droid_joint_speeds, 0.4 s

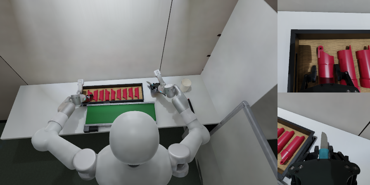R joints 53 39 -48 -80 61 49 0, 641 -179 124, 68 35 -64, 46 -89 0, 23. L joints -78 56 99 -70 -111 29 14, 619 370 36, 63 -9 -77, 3 -99 14, 43. Camera -149 -12 1237, 54 -4 -84, -5 -100 1

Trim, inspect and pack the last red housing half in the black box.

[0.00, 0.00, 0.00, 0.00, 0.00, 0.00, 0.00, 1.00, -0.23, 0.16, -0.10, -0.25, -0.12, 0.26, 0.21, 0.39]
